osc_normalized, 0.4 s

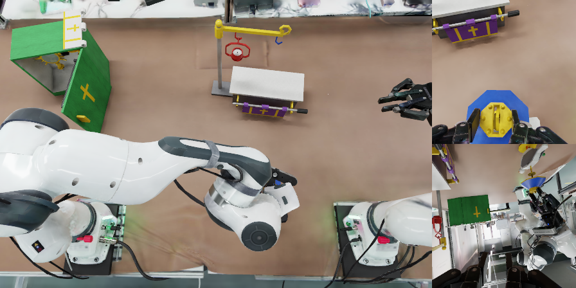R 306 -445 372, -10 97 -21, -99 -7 14, 24. L 116 -118 205, 49 -21 -85, -41 -91 -1, 42. Camera -38 26 1051, 32 2 -95, 0 -100 -2

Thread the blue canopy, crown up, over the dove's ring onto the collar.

[0.000, 0.000, 0.000, 0.000, 0.000, 0.000, 0.45, 0.003, -0.001, 0.002, 0.000, 0.000, 0.000, 0.95]
